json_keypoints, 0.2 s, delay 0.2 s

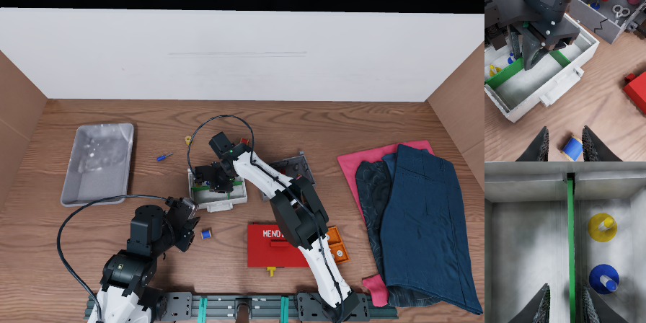R 365 113 28, -10 48 -87, 99 15 -3, 20. L 224 144 155, 59 -47 -66, -56 -82 8, 21. Camera 41 18 876, 45 -1 -89, 0 -100 1
{"right": {"points": [376.5, 55.9, 132.9, 344.5, 110.0, 28.7, 384.5, 116.0, 27.4]}, "left": {"points": [152.8, 200.5, 234.0, 212.2, 127.3, 157.0, 235.4, 161.3, 153.6]}}

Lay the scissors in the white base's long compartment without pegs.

{"right": {"points": [376.4, 37.5, 215.7, 347.1, 90.4, 110.1, 387.4, 98.9, 111.1]}, "left": {"points": [152.8, 200.6, 234.1, 212.3, 127.4, 157.1, 235.4, 161.3, 153.7]}}
